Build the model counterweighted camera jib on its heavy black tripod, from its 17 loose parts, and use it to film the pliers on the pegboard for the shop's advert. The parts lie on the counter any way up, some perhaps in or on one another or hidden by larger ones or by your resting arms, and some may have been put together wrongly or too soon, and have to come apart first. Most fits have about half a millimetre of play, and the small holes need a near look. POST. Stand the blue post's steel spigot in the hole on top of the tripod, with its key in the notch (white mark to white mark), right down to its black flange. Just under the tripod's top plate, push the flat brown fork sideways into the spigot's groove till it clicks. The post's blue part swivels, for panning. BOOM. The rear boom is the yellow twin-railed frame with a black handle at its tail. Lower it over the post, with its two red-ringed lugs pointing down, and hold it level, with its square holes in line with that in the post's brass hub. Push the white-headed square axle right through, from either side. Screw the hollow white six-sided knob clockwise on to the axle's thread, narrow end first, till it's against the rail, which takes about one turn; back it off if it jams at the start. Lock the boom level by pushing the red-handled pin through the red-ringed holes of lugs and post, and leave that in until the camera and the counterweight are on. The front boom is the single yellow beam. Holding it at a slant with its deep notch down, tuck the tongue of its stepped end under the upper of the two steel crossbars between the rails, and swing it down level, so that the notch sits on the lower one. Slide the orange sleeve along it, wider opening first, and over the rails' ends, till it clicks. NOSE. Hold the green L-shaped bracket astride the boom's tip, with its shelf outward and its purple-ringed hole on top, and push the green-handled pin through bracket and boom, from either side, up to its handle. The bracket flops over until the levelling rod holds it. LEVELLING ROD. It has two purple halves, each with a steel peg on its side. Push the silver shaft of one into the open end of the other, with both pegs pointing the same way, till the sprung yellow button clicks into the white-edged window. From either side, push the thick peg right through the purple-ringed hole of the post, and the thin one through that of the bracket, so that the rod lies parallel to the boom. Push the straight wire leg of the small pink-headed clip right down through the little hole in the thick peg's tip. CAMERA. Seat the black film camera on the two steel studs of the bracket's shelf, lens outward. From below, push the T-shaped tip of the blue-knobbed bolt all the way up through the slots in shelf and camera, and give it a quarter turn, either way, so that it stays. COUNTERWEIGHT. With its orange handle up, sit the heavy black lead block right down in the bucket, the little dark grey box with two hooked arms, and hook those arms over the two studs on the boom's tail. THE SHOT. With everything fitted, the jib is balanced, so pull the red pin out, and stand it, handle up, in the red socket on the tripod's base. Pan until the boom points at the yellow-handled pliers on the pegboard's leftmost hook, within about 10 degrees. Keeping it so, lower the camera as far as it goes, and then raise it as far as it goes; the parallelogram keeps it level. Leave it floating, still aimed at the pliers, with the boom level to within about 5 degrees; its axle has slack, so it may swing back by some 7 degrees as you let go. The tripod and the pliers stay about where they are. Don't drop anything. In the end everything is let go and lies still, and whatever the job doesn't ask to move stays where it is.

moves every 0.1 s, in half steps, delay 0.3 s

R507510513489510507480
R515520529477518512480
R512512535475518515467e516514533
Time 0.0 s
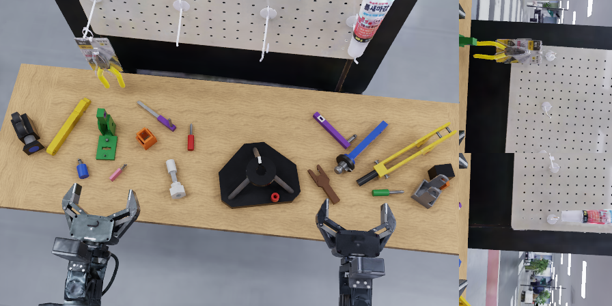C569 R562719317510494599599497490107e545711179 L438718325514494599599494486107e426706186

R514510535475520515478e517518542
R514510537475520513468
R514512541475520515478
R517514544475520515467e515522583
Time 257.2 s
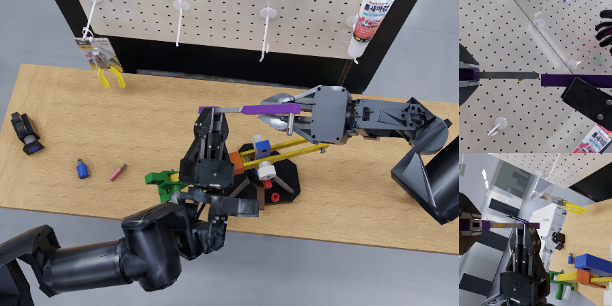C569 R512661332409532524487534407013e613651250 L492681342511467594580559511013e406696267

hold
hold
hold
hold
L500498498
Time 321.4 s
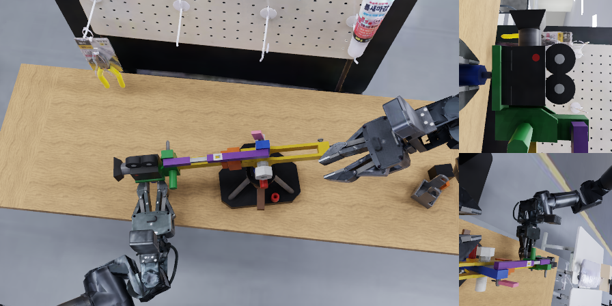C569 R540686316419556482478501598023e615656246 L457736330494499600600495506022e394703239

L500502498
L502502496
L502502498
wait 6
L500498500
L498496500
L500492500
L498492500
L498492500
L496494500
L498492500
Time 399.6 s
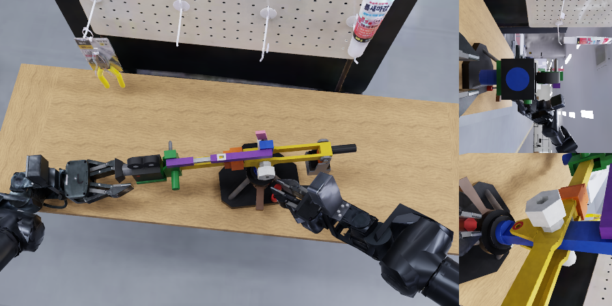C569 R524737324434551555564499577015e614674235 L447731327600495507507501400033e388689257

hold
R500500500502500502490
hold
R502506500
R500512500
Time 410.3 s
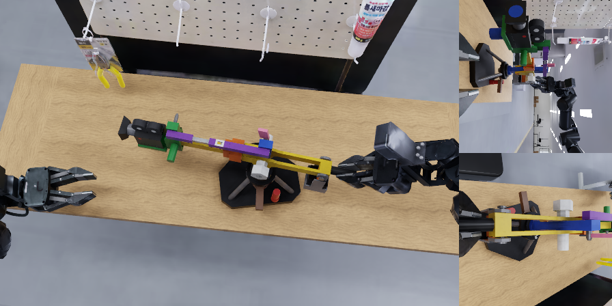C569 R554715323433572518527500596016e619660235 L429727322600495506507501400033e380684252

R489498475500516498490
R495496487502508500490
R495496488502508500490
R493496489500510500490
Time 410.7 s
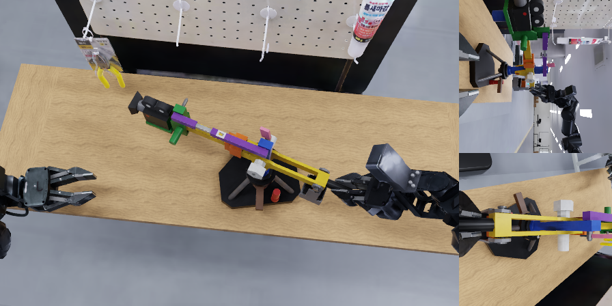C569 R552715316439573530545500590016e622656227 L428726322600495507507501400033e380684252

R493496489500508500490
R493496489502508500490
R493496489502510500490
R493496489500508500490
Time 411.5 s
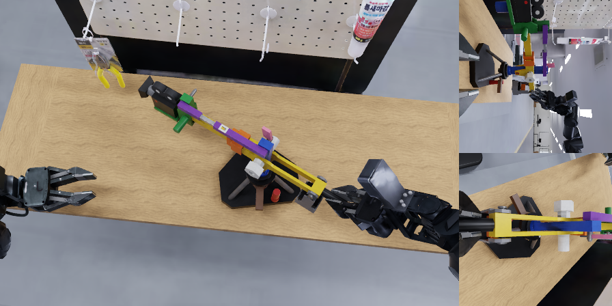C569 R549715312443573538556500583016e623654223 L428726322600495507507501400033e380684252

R500496498
R500496498
R500496500
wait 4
R498478500493500487490
R496458500485500475490
R494448505485500471490
R493448507483500472490
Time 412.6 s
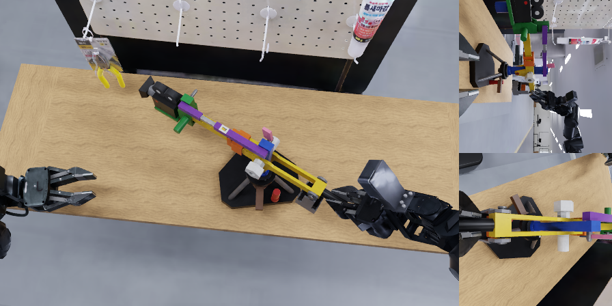C569 R549715311445574537556500583016e622654224 L428726322600495507507501400033e380684252

R489448511483500472490
R487448511483498472490
R487456511485498475490
R485462512488500479490
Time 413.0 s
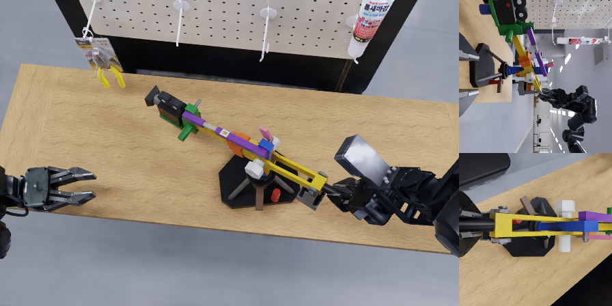C569 R548705311462588527557500582016e617653241 L428726322600495507507501400033e380684252

R489468511488500483490
R491474511490500485490
R491476509492500485490
R491476509492500485490
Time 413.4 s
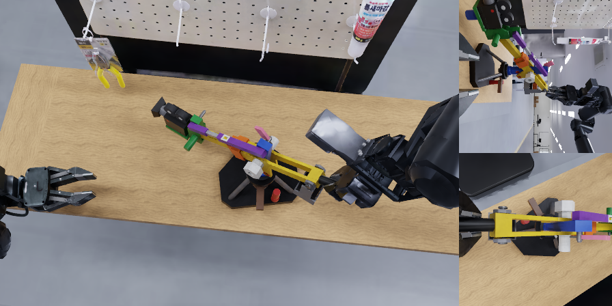C569 R546697313477596516556499583016e608642258 L428726322600495507507501400033e380684252

R497486506495500490490
R500494504
hold
hold
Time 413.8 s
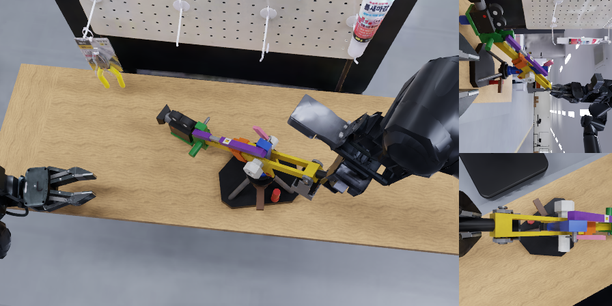C569 R544693314487599510556499583016e601629264 L428726322600495507507501400033e380684252

hold
hold
R510518495509500513490
R519538490517500526490
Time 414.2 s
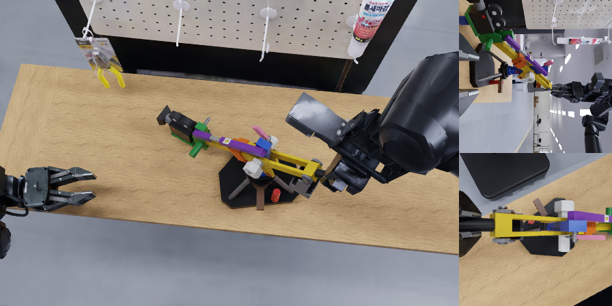C569 R543693315487599510556499583016e601629264 L428726322600495507507501400033e380684252

R519550486520500532490
R515552488521498530490e570546398
R511554489521500530490e555542398
R509556491521500530490
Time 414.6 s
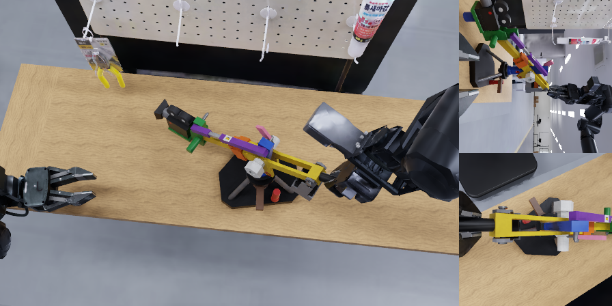C569 R546697313475595517556500583016e609634255 L428726322600495507507501400033e380684252

R505558493521500530490
R503558494519500530490
R501558494519500530490
R500560496518500532490
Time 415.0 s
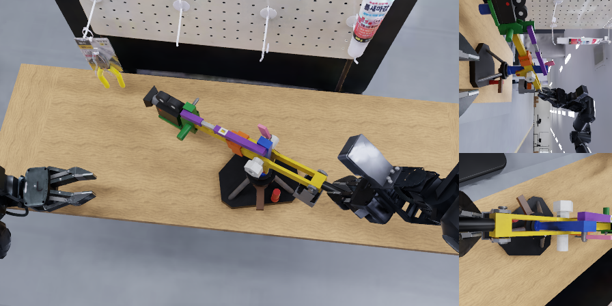C569 R549708312454583531556499583016e621643235 L428726322600495507507501400033e380684252

R496560498518500532490
R492560499517500530490
R488560501517500530490
R486558503517500530490
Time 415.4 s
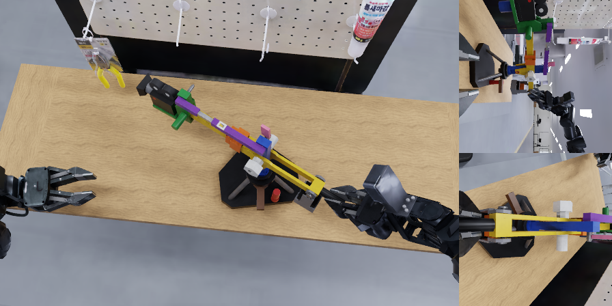C569 R549718312437565543555499583016e623650222 L428726322600495507507501400033e380684252

R490538501510500519490
R490532501508500515490
R488530505510500517490
R490528503507500513490
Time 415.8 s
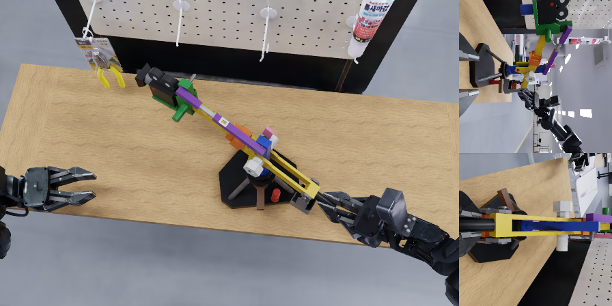C569 R547728314426545549555500583016e622656223 L428726322600495507507501400033e380684252

R490524501507500511490
R490522501507500511490
R492520501505500510490
R494512501
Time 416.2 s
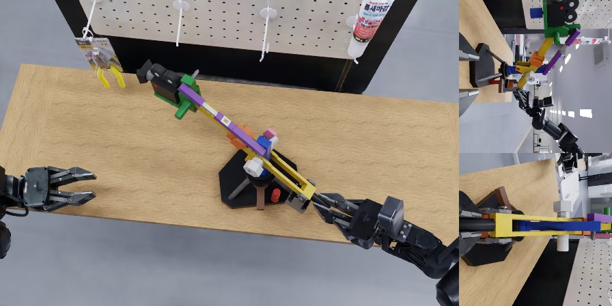C569 R545733315421533552555500583016e620662228 L428726322600495507507501400033e380684252

R494512501503500506490
R492514501505500508490e488528503
R490516501505500508490e486532503
R490514503503500508490
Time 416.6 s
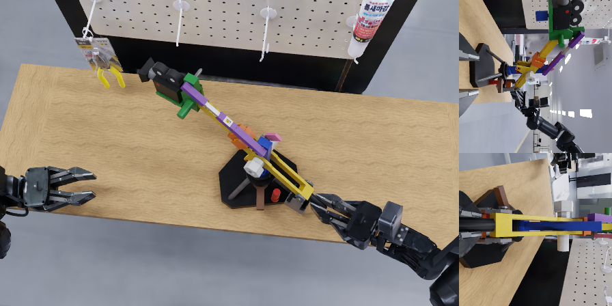C569 R544736316419526553555500584016e618667231 L428726322600495507507501400033e380684252

R490508501
R492504501
R494502499
R494502499
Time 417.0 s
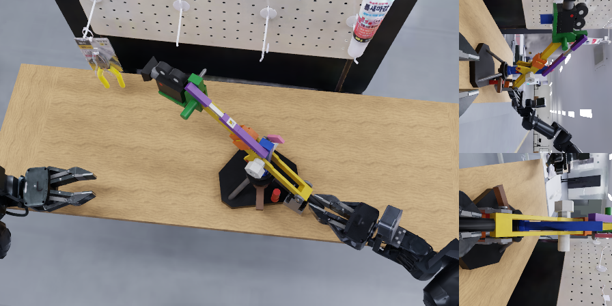C569 R543738316418521554555500584016e616672232 L428726322600495507507501400033e380684252

R494502499
R494502499
R494502499
R494502499
R494502499
R494502499
R494502499
R494502499
R494502499
R494502499
R494502499
R503484494493500489490
R513468489484502478490
R517454486483500474490
R515452488483500472490
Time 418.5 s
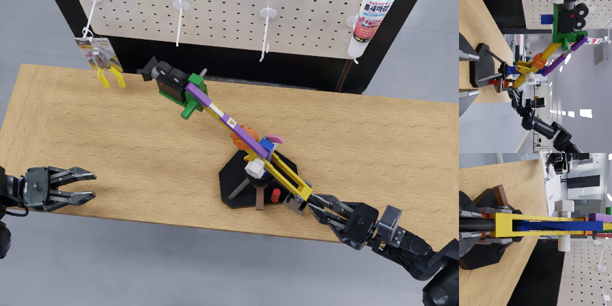C569 R543738316419523553555500584016e616670231 L428726322600495507507501400033e380684252

R513448491483500472490
R511446491485500471490
R508446495485500471490
R506446495485500473490
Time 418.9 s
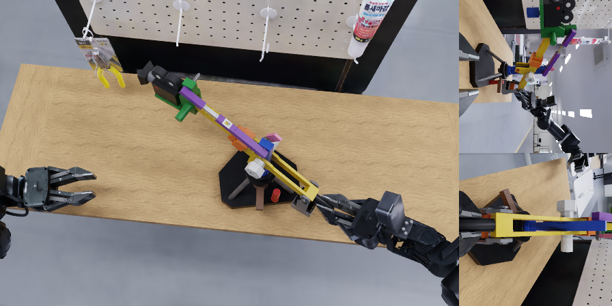C569 R547730313426546549555501583016e622658224 L428726322600495507507501400033e380684252

R504446500485498473490
R502444502485498471490
R498444502485498471490
R496444504485498471490
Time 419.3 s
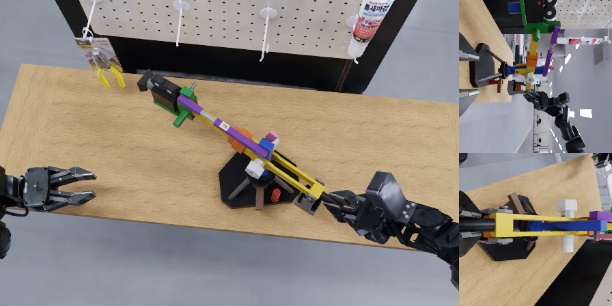C569 R549722312436564542556501583016e623651221 L428726322600495507507501400033e380684252

R496472504497498488490
R496500504507498505490
R498516498505500510490
R498516498505500508490
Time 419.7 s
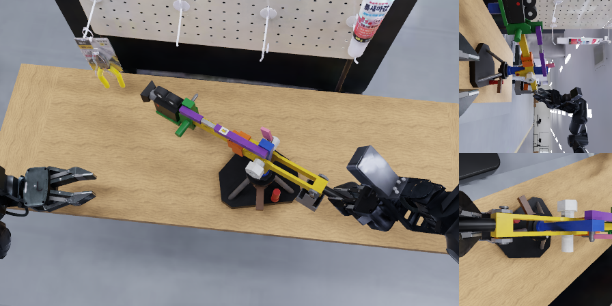C569 R550711311452582532555500583016e622646230 L428726322600495507507501400033e380684252

R498516498507500507490
R500516498507500509490
R500512498505500508490
R498506500
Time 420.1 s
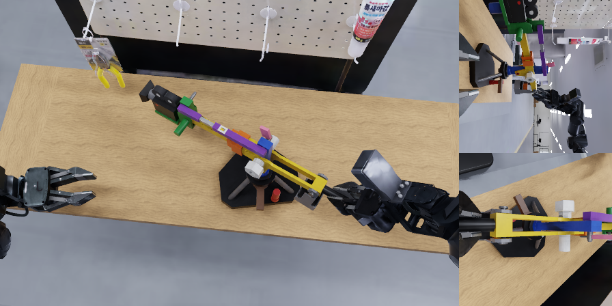C569 R550713312448578535555500583016e623647228 L428726322600495507507501400033e380684252

hold
hold
hold
hold
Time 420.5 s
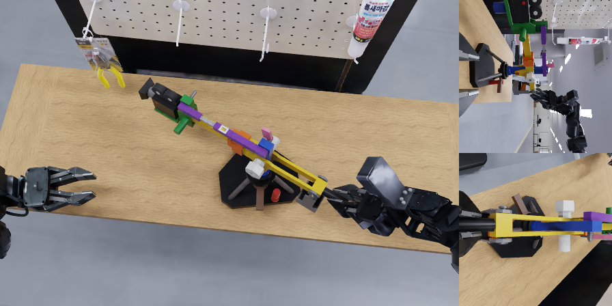C569 R550715311445575537555500583016e623648225 L428726322600495507507501400033e380684252

hold
hold
hold
hold
hold
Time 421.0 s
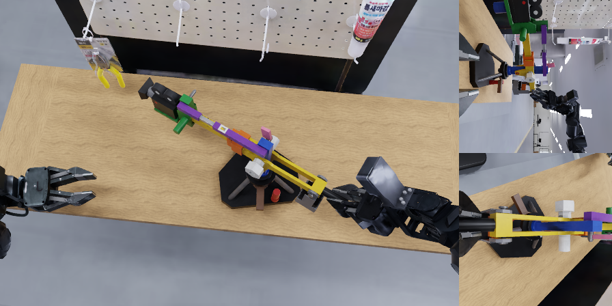C569 R550715312445575537555500583016e623648225 L428726322600495507507501400033e380684252

R500500500500500500514
R500500500500500500511
R500500498498500500509
hold
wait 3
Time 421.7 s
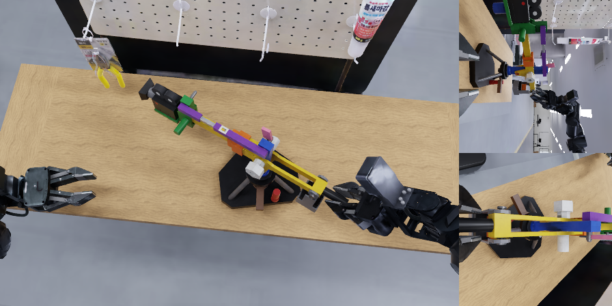C569 R549715312444574537555500583026e623648225 L428726322600495507507501400033e380684252

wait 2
R506494497
R511486493
R517480490
R515476488
R523468486
R526462481
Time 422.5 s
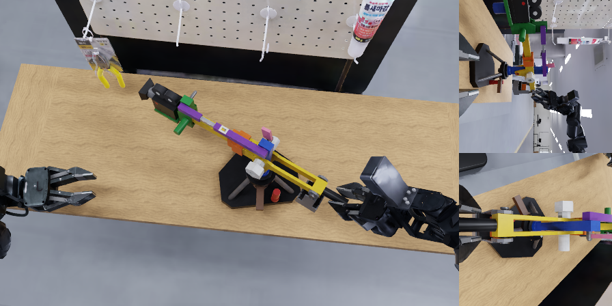C569 R551713311444575536555500583026e623647223 L428726322600495507507501400033e380684252

R517476490
R504492498
hold
hold
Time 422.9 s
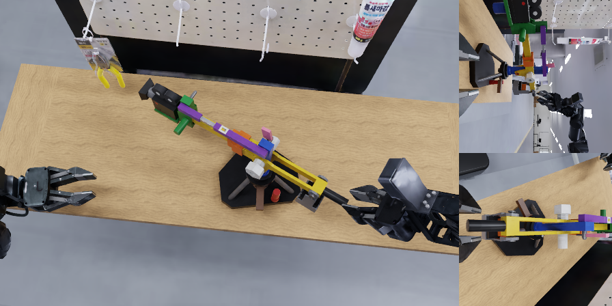C569 R555707308444575536555500583026e624645218 L428726322600495507507501400033e380684252

hold
hold
hold
hold
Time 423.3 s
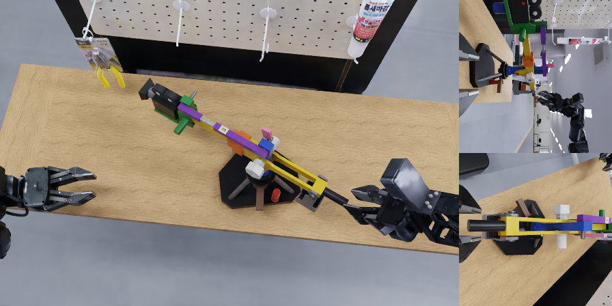C569 R556706307444575537555500583026e624645217 L428726322600495507507501400033e380684252

hold
hold
hold
hold
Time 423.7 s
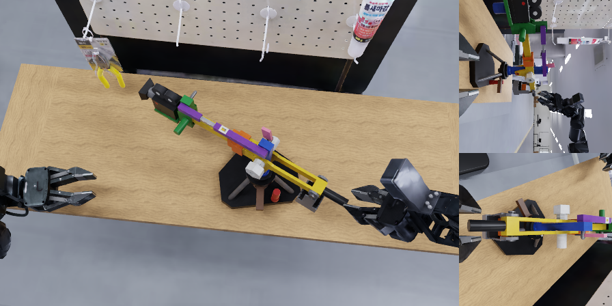C569 R556706307444575537555500583026e624645217 L428726322600495507507501400033e380684252

hold
hold
hold
hold
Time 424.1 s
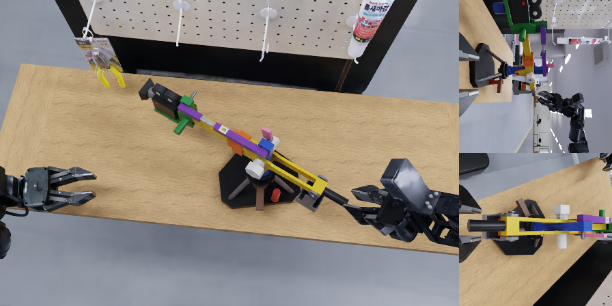C569 R556706307444575537555500583026e624645217 L428726322600495507507501400033e380684252

done
